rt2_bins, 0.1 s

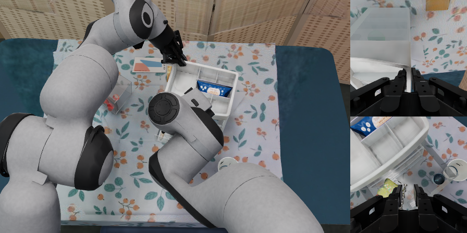R 451 -71 238, 29 -19 -94, -73 -68 -9, 21. L 679 -32 252, -10 -54 -84, 98 -19 0, 8. Camera 59 -50 1142, 42 2 -91, 8 -100 1

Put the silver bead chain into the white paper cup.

0 128 128 123 132 132 119 192 128 128 128 128 128 128 254
